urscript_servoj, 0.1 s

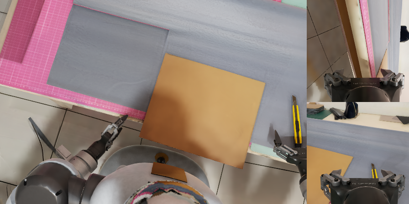R joints -121 73 72 135 20 -33 -38, 297 -344 134, 78 21 -59, 26 -96 0, 102. L joints 134 -64 -27 -116 -97 4 15, 211 167 -12, 81 -38 -45, 41 -18 89, 96. Camera 99 36 1211, 16 4 -99, 24 -97 0
servoj([-2.1162, 1.2690, 1.2598, 2.3630, 0.3524, -0.5776, -0.6605]) # right
rq_move(0) # right
servoj([2.3464, -1.1193, -0.4711, -2.0332, -1.6954, 0.0657, 0.2657]) # left
rq_move(16) # left

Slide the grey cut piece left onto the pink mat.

servoj([2.2982, -1.1125, -0.4936, -2.0857, -1.7373, 0.0700, 0.1074]) # left
rq_move(14) # left
